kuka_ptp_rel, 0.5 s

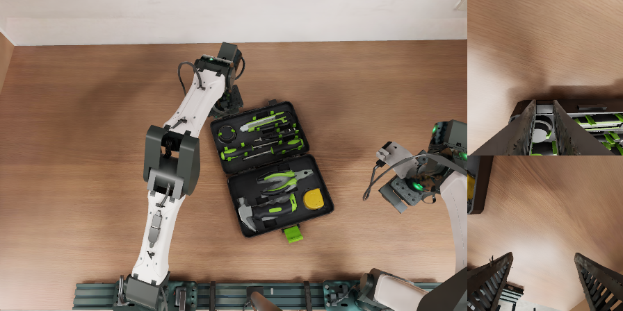R joints -19 79 56 -55 0 -61, 252 -342 119, 18 -6 -98, 63 -76 16, 94. L joints -17 146 131 -68 0 -35, 495 90 36, 10 -3 -99, 29 -96 6, 25. Camera 38 45 886, 35 2 -93, 0 -100 -2

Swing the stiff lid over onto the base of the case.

R: GRIP(94.4)
L: PTP_REL {A1 -2.33, A2 -15.19, A3 -21.35, A4 15.57, A5 -8.77, A6 -1.71}
L: GRIP(11.2)
